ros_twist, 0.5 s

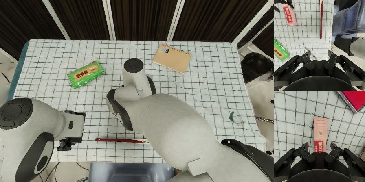R 559 -3 43, 0 1 -100, -98 -20 0, 85. L 341 222 204, -1 0 -100, -100 -2 1, 68. Camera 278 -23 834, 37 1 -93, 4 -100 1

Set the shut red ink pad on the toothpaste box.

right_twist: {linear: {x: -0.041, y: -0.108, z: 0.030}, angular: {x: 0.05, y: -0.07, z: 0.42}}
right_gripper: {position: 0.085}
left_twist: {linear: {x: 0.000, y: 0.000, z: 0.000}, angular: {x: 0.00, y: 0.00, z: 0.00}}
left_gripper: {position: 0.068}
